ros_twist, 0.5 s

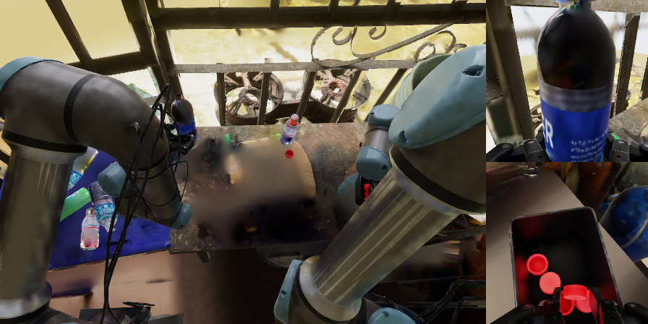R 380 -478 56, -32 -28 -91, -83 54 12, 36. L 599 138 107, 78 -50 -37, -54 -84 -1, 62. Camera 78 8 867, 46 -6 -89, -4 -100 5

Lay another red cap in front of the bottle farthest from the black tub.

right_twist: {linear: {x: -0.007, y: -0.006, z: -0.024}, angular: {x: 0.00, y: 0.00, z: 0.00}}
right_gripper: {position: 0.035}
left_twist: {linear: {x: -0.002, y: 0.000, z: -0.005}, angular: {x: 0.01, y: 0.02, z: 0.00}}
left_gripper: {position: 0.087}
